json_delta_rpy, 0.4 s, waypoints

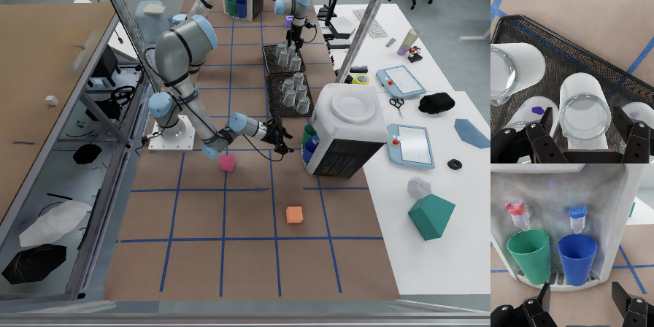R 642 -554 150, 85 -3 -53, -3 -100 0, 77. L 749 292 80, 0 0 -100, 55 -84 0, 76. Camera 432 -1123 1004, -2 48 -88, 100 0 -2

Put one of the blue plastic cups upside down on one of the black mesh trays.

{"right": {"position": {"x": 29.0, "y": -0.6, "z": -19.1}, "grip": 0.89}, "left": {"position": {"x": -1.0, "y": -1.6, "z": 42.5}, "rotation": {"roll": -0.5, "pitch": -0.9, "yaw": 1.1}, "grip": 0.87}}
